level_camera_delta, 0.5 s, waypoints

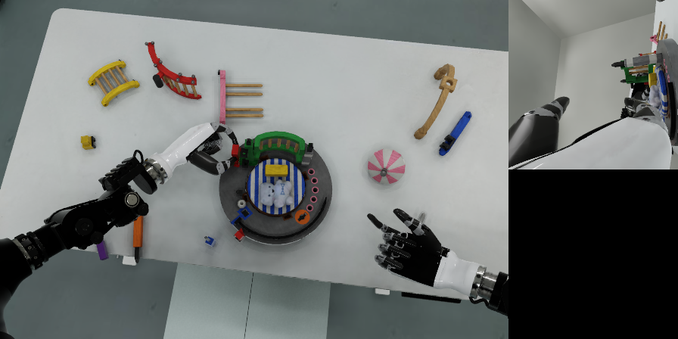R 221 669 119, -59 -30 75, -38 92 7, 64, tips -26 123 205, -30 197 211, -39 127 163, -60 130 156, -82 134 150. L -48 747 265, 94 33 -12, 12 2 99, 21, tips 28 116 189, 30 174 200, 37 127 148, 58 132 142, 80 136 135. Camera 773, -1 96 29, 100 1 0

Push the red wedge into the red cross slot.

R500500500500500500505t500500500i500499500m500500500 L498510497499500501479t500500500m500500500
